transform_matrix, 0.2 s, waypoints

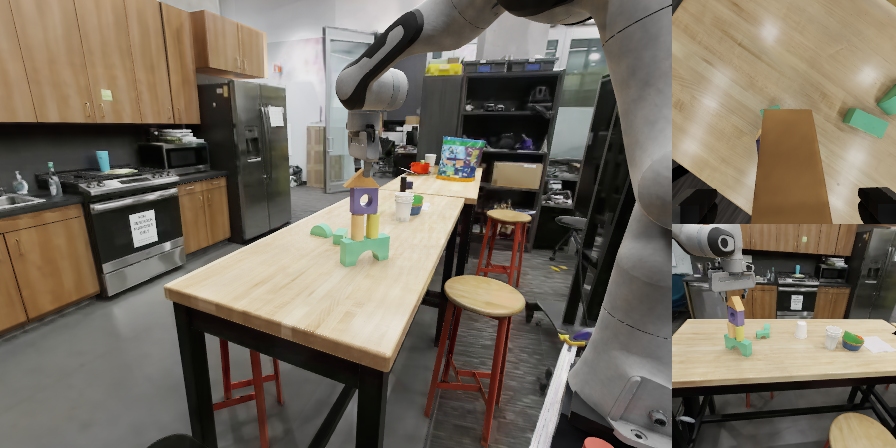R 628 -190 273, -2 1 -100, 76 -65 -2, 78. Camera 90 588 405, 60 -74 -29, -77 -63 2
matrix: 0.646 0.764 -0.015 0.628 0.764 -0.645 0.007 -0.190 -0.004 -0.016 -1.000 0.273; gripper: 0.078

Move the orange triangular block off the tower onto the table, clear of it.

matrix: 0.643 0.766 -0.003 0.629 0.766 -0.643 0.002 -0.190 0.000 -0.003 -1.000 0.260
